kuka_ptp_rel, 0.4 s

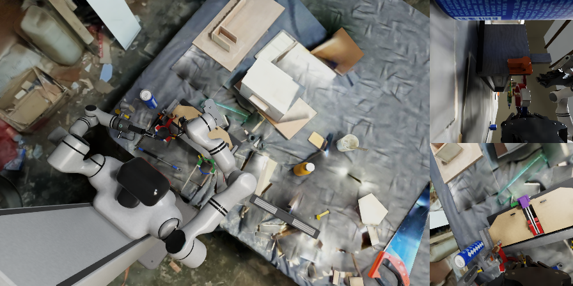R joints 86 92 -115 -77 -92 -90 275, 306 60 180, -2 34 -94, -37 -88 -30, 12. L joints 7 -101 97 48 -130 -97 42, 211 142 85, 33 -94 1, -2 0 100, 9. Camera 179 -200 1321, 14 11 -98, 63 -78 0

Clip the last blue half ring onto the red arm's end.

R: GRIP(11.8)
L: PTP_REL {A1 0.06, A2 -0.07, A3 0.12, A4 0.06, A5 -0.04, A6 0.05, A7 -0.15}
L: GRIP(21.7)
